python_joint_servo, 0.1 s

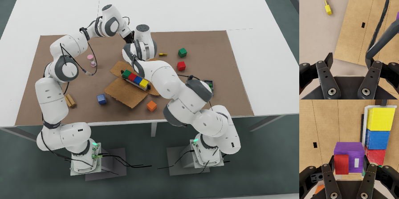R joints -85 -39 109 -100 44 113 138, 500 13 114, 2 5 -100, -82 57 1, 58. L joints 7 50 -51 -73 11 115 81, 666 42 115, -11 -44 -89, -94 35 -6, 68. Camera -234 -6 1111, 43 -3 -90, -5 -100 1
right.servo_j([-1.489, -0.683, 1.908, -1.748, 0.763, 1.972, 2.410])
right.gripper.move(0.058)
left.servo_j([0.126, 0.872, -0.898, -1.270, 0.198, 2.012, 1.415])
left.gripper.move(0.068)

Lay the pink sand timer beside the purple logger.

right.servo_j([-1.483, -0.692, 1.900, -1.750, 0.767, 1.972, 2.409])
right.gripper.move(0.018)
left.servo_j([0.208, 0.571, -0.838, -1.556, 0.390, 1.956, 1.414])
